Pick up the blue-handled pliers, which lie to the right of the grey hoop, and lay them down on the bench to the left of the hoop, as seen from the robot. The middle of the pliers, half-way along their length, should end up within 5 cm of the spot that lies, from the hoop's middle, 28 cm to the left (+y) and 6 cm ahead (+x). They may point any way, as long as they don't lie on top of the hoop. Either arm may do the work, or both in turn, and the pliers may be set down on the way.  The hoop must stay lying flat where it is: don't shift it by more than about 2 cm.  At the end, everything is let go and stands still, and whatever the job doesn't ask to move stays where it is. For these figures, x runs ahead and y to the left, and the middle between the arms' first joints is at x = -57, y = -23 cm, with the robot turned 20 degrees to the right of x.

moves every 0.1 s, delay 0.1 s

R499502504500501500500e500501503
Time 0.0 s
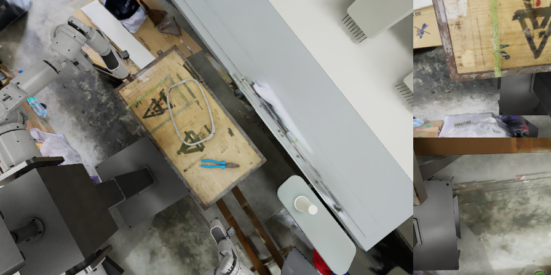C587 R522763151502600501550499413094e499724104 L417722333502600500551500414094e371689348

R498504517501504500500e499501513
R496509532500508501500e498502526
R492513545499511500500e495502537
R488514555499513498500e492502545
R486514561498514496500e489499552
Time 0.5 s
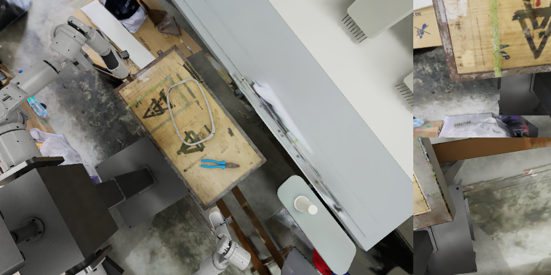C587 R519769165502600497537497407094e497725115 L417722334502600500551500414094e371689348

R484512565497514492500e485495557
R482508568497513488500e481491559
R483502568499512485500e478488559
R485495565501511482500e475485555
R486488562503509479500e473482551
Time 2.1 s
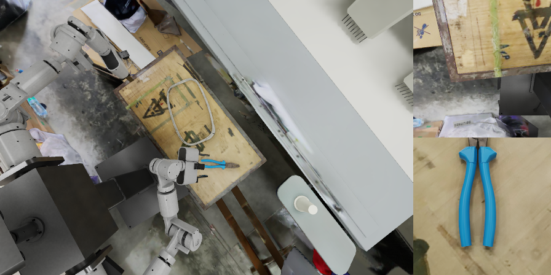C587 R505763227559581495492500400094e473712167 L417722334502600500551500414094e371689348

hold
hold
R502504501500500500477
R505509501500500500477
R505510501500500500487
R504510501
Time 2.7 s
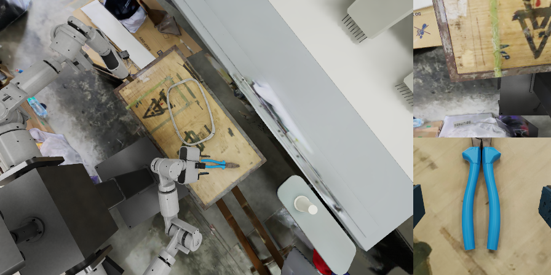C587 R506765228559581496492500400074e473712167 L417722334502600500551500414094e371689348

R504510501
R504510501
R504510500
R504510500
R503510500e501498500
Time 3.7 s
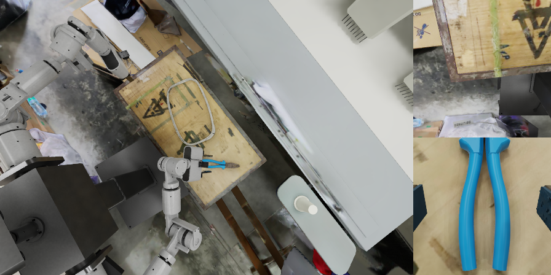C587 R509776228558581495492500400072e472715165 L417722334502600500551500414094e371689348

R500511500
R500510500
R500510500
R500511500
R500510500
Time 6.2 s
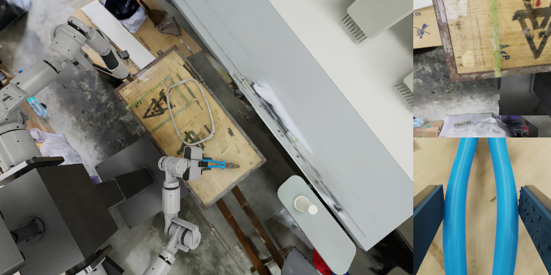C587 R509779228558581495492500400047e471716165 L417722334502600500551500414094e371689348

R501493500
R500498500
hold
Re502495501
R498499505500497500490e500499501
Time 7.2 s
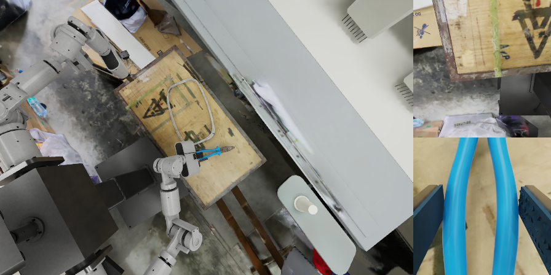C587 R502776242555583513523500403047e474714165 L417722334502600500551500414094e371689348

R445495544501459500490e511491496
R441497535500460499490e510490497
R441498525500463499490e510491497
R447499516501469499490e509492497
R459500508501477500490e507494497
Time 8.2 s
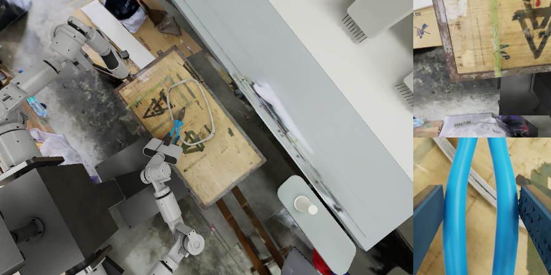C587 R461773265519581555595500468047e481708163 L417722334502600500551500414094e371689348

R500502499
R500502499
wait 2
L505503496499498500500e504501498
L520511485497494501500e514504491
L538521472495488502500e527507482
L551530459494483502500e536510473
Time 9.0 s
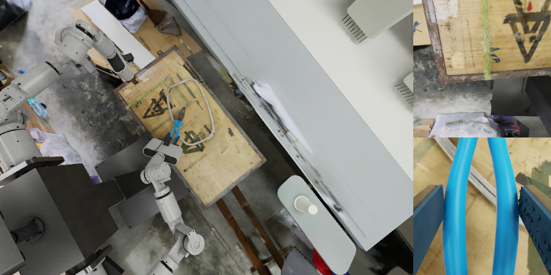C587 R461773265519581555595500468047e481708163 L423726329501600497557497418094e376690345

L558537449496481503500e542512464
L560542444498479503500e544511457
L558544441500479503500e542509452
L552543442503481502500e539507449
L544537448505483500500e532505450
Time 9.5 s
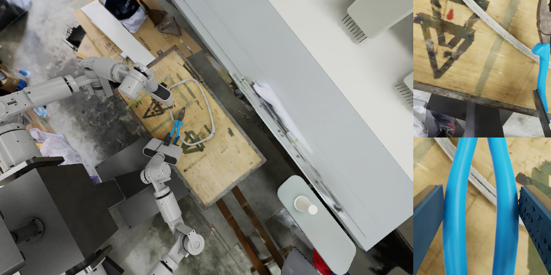C587 R461773265519581555595500467047e481708163 L454747301498600493585498447094e396695325

L537530454505486498500e525503455
L526522467504490498500e518500465
L515512480503495499500e510499479
L506503492e504499491
L501500498
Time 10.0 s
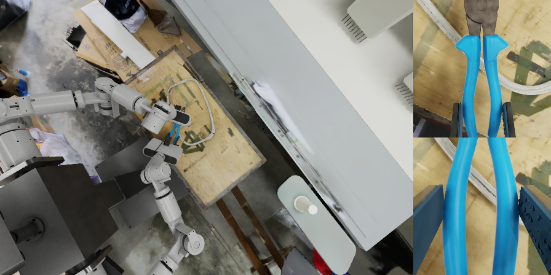C587 R461773265519581555595500467047e481708163 L468760283500600500594500465094e407696306

hold
hold
hold
L499503497500500500466
L497506494500500500466
L497508493500501500477
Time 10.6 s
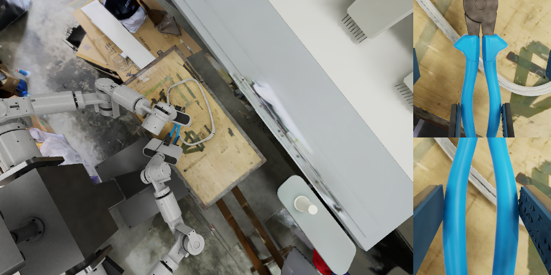C587 R461773265519581555595500467047e481708163 L468761283500600500594500466077e407697306

L497508493500501500490e498517491
L497509493e498518490
L497511494
L497510495
L498510496
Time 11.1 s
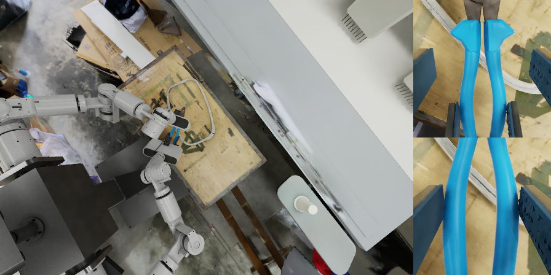C587 R461773265519581555595500467047e481708163 L466765279500600500594500465061e406703303

L499511498
L500511499
Re497506499 L500511499
Re497507499 L499511499e497511496
L499510500e497510496
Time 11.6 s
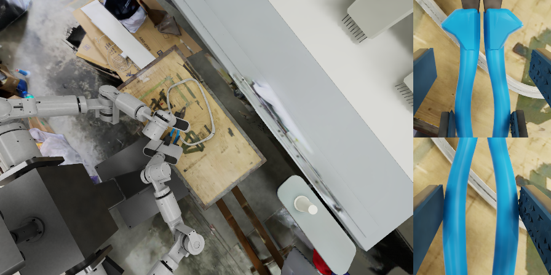C587 R461773265519581555594500467047e481708163 L466771278501600500594500465061e406707302

L500508500
L500505500
L500504500
L500503500499500500460
L500501500499500500460
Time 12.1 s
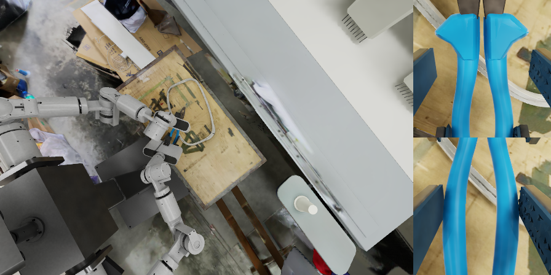C587 R461773265519581555594500467047e480709162 L466774278500600500594500465055e405709301

L500500500500500500460
L500500500500500500463
L500500500500500500466
L500500500500500500466
L500500500500500500466
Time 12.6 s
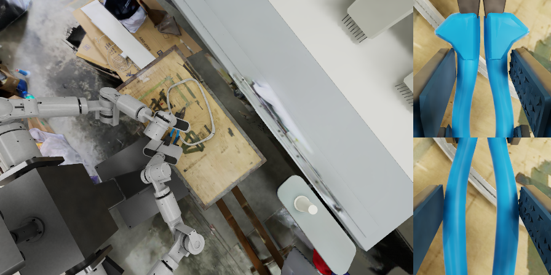C587 R461773265519581555594500467047e480709162 L466774278500600500594500465035e405709301

R500500500500500500525
R500500500500500500525
R500500500500500500520
R500500500500500500506
hold
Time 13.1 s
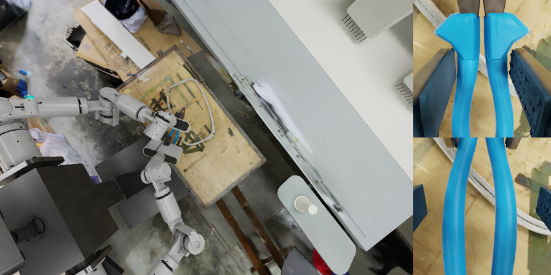C587 R461773265519581555594500467072e480709162 L466775278500600500594500465035e405710301

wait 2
R499496497
R498492493
R498491492
R498491493
R499495496
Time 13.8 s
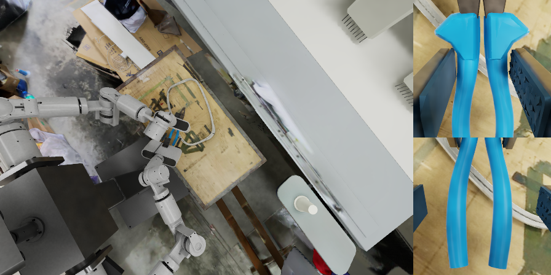C587 R461770263519581556595500467072e482708161 L466775278500600500594500465035e405710301

R500495497 L500499499
R499494495
R499494495
R499495496 L500498500
R499495496e499503499 L500497500
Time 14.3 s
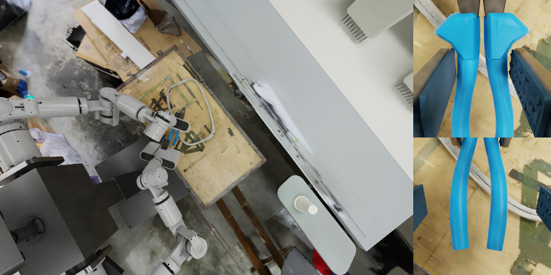C587 R460767261519581556595500467072e483707161 L466775278500600500594500465035e405710301

R498495496e499503499 L500497500
R498496497 L500497500
R499494495 L499495500
R499492493 L500492500
R498491493 L500490500
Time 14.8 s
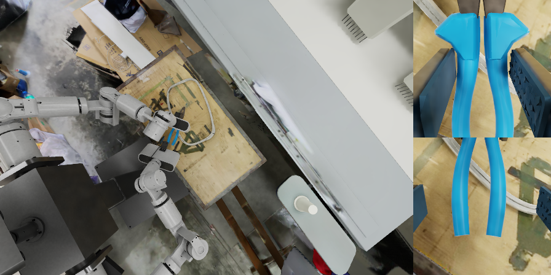C587 R459763258519581556595500467072e484707160 L466773278500600500593500464035e405709301

R498491493 L500489500
R499495496 L500494500
hold
hold
hold
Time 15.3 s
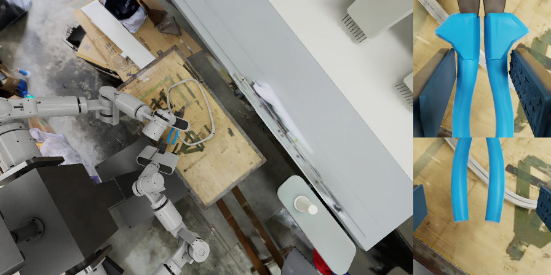C587 R458761256519581556595500467072e485706160 L466770279500600500594500465035e405707302

L499501506e499501503
L496506522499501501490e494504513
L491511544499502501490e487507525
L485513563499502501490e479510535
L478514578499502502490e473510541
L472513585499502501490e467509543
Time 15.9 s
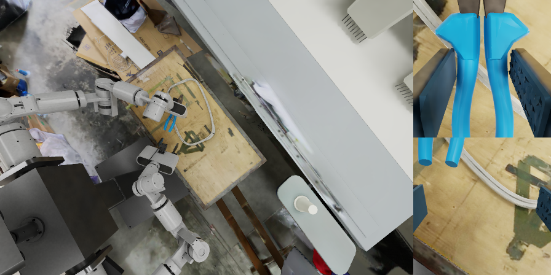C587 R458761256519581556595500467072e485706160 L461774300498600498592501461035e398710313

L466510590500502500490e462507544
L462506589501502499490e460504541
L462502580501502499490e462502536
L464499568502502499490e467499528
L470497552e473498521
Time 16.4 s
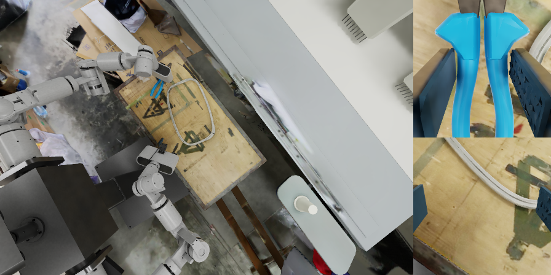C587 R458761256519581556595500467072e485706160 L442777344499600498590500456035e380713334

L482498530501501500490e484498512
L493499512e494499504
L499500502
hold
hold
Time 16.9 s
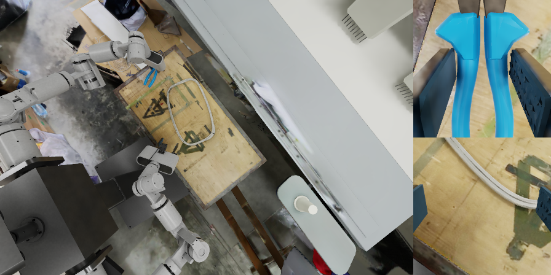C587 R458761256519581556595500467072e485706160 L435776356499600500589501455035e373712339

hold
L500505500
L500510500500499499490
L500511500
L499512500
L500511500
L500511500
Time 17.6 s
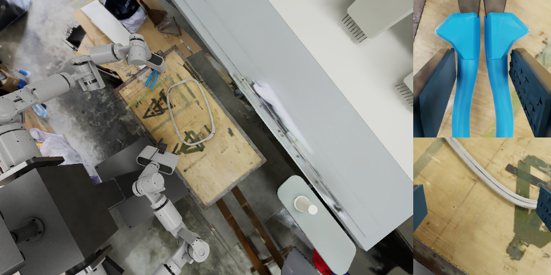C587 R458761256519581556595500467072e485706160 L436781356500600500589500455035e372715338

L500507500
L500506500
L500507500
L500506500
L500505500
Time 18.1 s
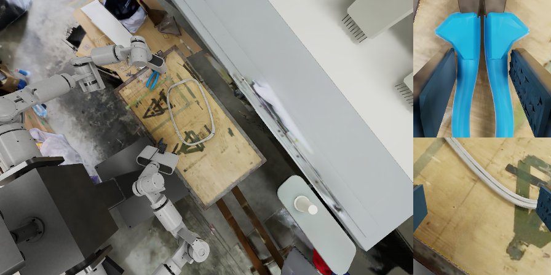C587 R458761256519581556595500467072e485706160 L436785356501600500590499456035e371716338

L500504500
L500503500
L500501500501500500526
L500500500500500500526
L500501500500500500521
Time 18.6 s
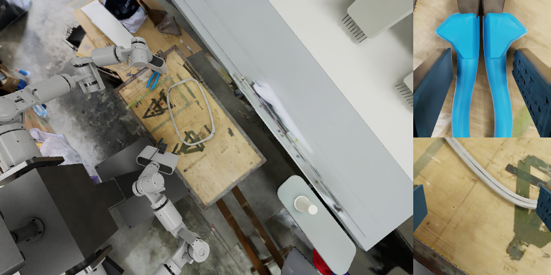C587 R458761256519581556595500467072e485706160 L436787356501600500590500456046e371717337

L500500500500500500508
hold
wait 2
L500495500
L500490500
L500488500
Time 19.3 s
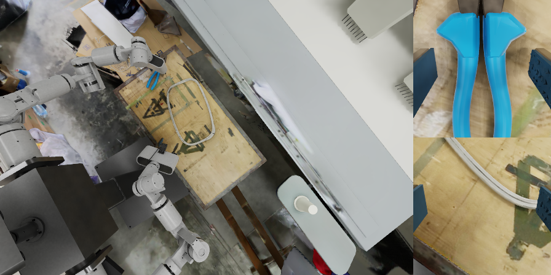C587 R458761256519581556595500467072e485706160 L436786356500600500589500455060e372716338

L500488500
L500488500
L500488500
L500493500
hold
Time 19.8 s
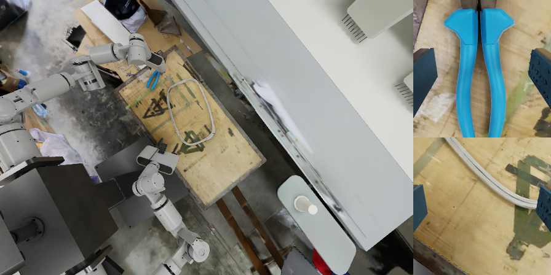C587 R458761256519581556595500467072e485706160 L436780356500600500589500455060e372714338

hold
hold
L501480501e503488505
L501444500e506466514
L501438500e505462514
L500469501e503480507
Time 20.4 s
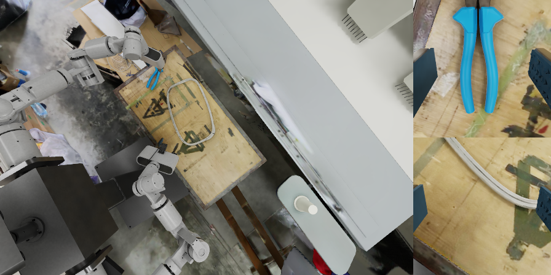C587 R458761256519581556595500467072e485706160 L436765355501600500590499455060e373707341

L500494500
hold
hold
hold
hold
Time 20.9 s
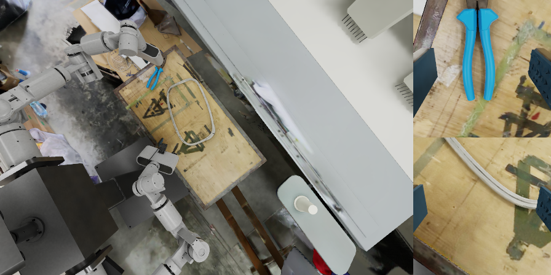C587 R458761256519581556595500467072e485706160 L436760356501600500589499455060e374703343

hold
hold
hold
hold
hold
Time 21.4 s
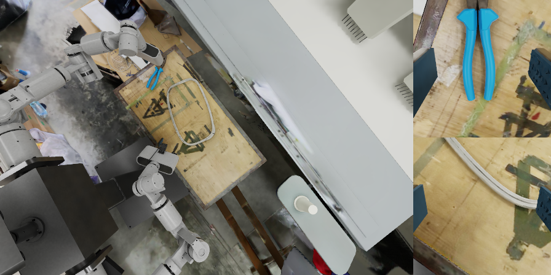C587 R458761256519581556595500467072e485706160 L436760356501600500589499455060e374703343

hold
hold
hold
hold
hold
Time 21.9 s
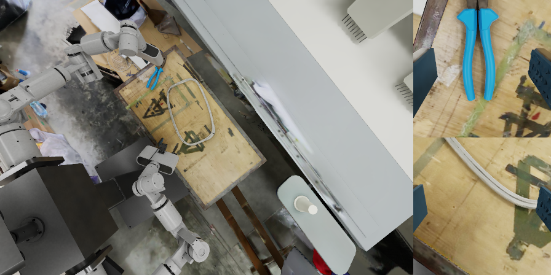C587 R458761256519581556595500467072e485706160 L436760356501600500589499455060e374703343

done
